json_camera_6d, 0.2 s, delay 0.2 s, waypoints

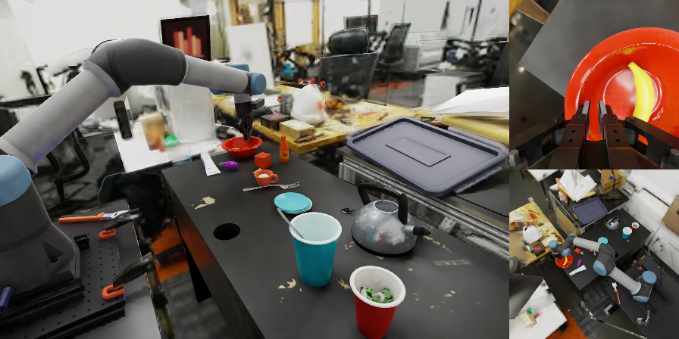R -34 -147 1262, 8 90 43, -39 42 -82, 10. Camera 462, -9 -90 -43
{"arm": {"position": [-0.034, -0.147, 1.262], "rotation": [0.918, 0.096, -0.386, -0.388, 0.423, -0.819], "gripper": 0.010}}

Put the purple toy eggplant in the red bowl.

{"arm": {"position": [-0.051, -0.181, 1.209], "rotation": [0.914, 0.102, -0.393, -0.397, 0.424, -0.814], "gripper": 0.050}}
